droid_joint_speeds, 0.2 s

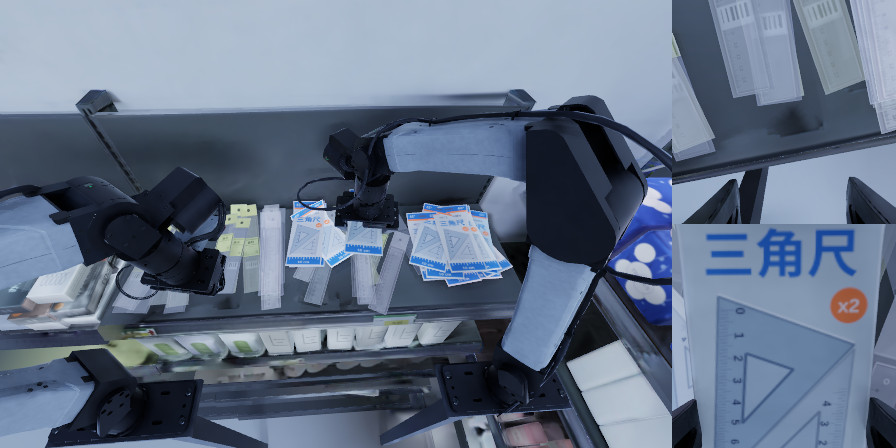R joints 38 107 78 -53 10 45, 314 -105 79, 20 -5 -98, -15 -99 2, 80. L joints -37 64 45 -59 -6 -26, 175 201 111, 23 -4 -97, -18 -98 0, 55. Camera -89 -1 573, 64 -6 -77, -6 -100 3

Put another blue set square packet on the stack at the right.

[-0.02, -0.03, -0.04, 0.02, 0.00, -0.02, 0.25, 0.00, 0.00, 0.00, 0.00, 0.00, 0.00, 0.44]
